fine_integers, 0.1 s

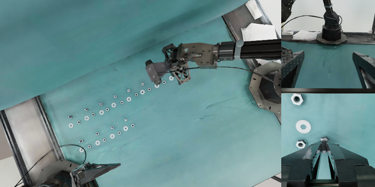R 242 -126 23, -1 -3 -100, 100 1 -1, 3. L 8 183 307, 3 -100 3, -100 -3 1, 62. Camera 136 75 760, 10 -5 -99, -42 -91 0
24182,-12614,2318,22018,22261,-412,267,835,18332,30694,12088,-11675,12428,6240

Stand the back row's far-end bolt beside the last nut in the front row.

24451,-12256,5572,22048,22293,-37,0,836,18338,30703,12073,-11676,12446,6240
